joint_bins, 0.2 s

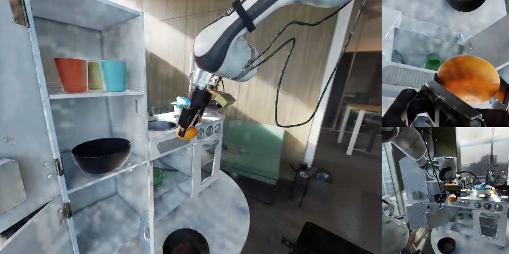R joints 7 -8 -4 -135 14 144 -32, 556 47 465, 27 17 -95, -40 92 5, 68. Camera 131 413 643, 71 -65 -27, -67 -75 4

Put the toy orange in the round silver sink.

128 141 127 153 127 116 129 81
